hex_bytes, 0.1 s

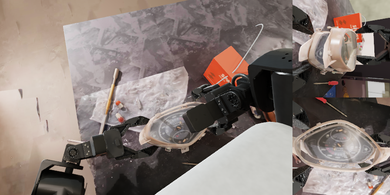R 160 664 148, -18 98 4, -45 -12 88, 79. L 30 731 100, 93 25 26, 25 7 -97, 66. Camera 783, 0 96 29, 100 0 0

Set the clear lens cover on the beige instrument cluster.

8058018427F780D7F99718008008008008008006B4
